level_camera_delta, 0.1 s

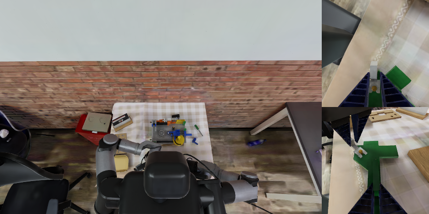R 47 1249 175, -85 47 24, 26 -4 97, 10. L -82 1244 150, -21 97 -13, -50 1 86, 19. Camera 1296, 0 89 45, 100 0 0

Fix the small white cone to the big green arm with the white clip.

R500500500500500500490 L503481502500500500500
